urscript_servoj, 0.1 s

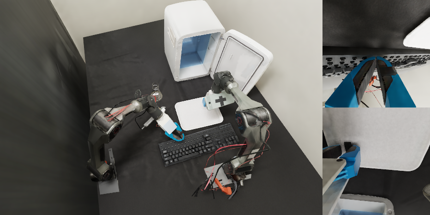R joints -8 106 -80 0 65 -47, 394 -265 24, 6 1 -100, -25 97 -1, 30. L joints 35 114 -70 -51 61 93, 173 -76 31, -40 -56 -73, 64 -74 22, 0. Camera -135 26 955, 48 0 -88, -2 -100 -2
servoj([-0.1340, 1.8576, -1.4015, -0.0023, 1.1335, -0.8229]) # right
rq_move(199) # right
servoj([0.6144, 1.9857, -1.2199, -0.8972, 1.0730, 1.6175]) # left
rq_move(255) # left

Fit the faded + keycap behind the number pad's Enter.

rq_move(242) # right
servoj([0.6013, 2.0241, -1.2156, -0.8766, 1.0397, 1.6085]) # left
